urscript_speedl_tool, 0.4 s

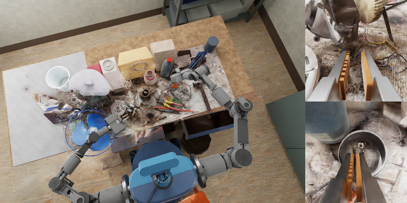R 167 1279 517, -27 88 39, 89 8 45, 2. L -189 1323 213, 71 41 57, 62 1 -78, 12. Camera 1348, 0 97 24, 100 0 0

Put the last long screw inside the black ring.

speedl(in_tool([0.000, 0.000, 0.000, 0.00, 0.00, 0.00]), a=5) # right
rq_move(255) # right
speedl(in_tool([0.002, 0.004, 0.011, 0.00, 0.00, 0.00]), a=5) # left
rq_move(212) # left
